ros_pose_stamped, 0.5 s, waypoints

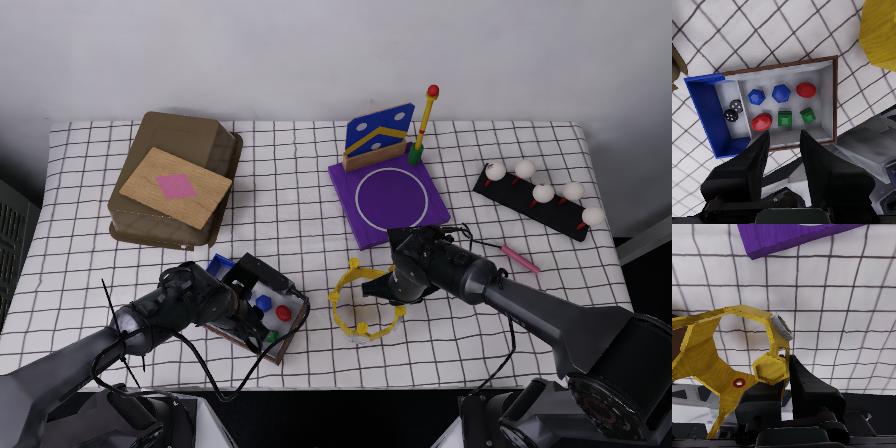R 199 -125 91, -1 -2 -100, 9 -100 2, 5. L 165 151 98, 8 -7 -99, -57 -82 1, 36. Camera 0 3 850, 41 -2 -91, -1 -100 1
right_pose: {position: {x: 0.1992, y: -0.1247, z: 0.0909}, orientation: {x: 0.999, y: 0.045, z: -0.007, w: 0.008}}
right_gripper: {position: 0.0048}
left_pose: {position: {x: 0.1647, y: 0.1509, z: 0.0979}, orientation: {x: 0.954, y: -0.296, z: 0.051, w: 0.023}}
left_gripper: {position: 0.0363}

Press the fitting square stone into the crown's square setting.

right_pose: {position: {x: 0.1993, y: -0.1247, z: 0.0912}, orientation: {x: 0.999, y: 0.045, z: -0.007, w: 0.008}}
right_gripper: {position: 0.0000}
left_pose: {position: {x: 0.1634, y: 0.1489, z: 0.0302}, orientation: {x: 0.953, y: -0.303, z: 0.006, w: 0.000}}
left_gripper: {position: 0.0365}
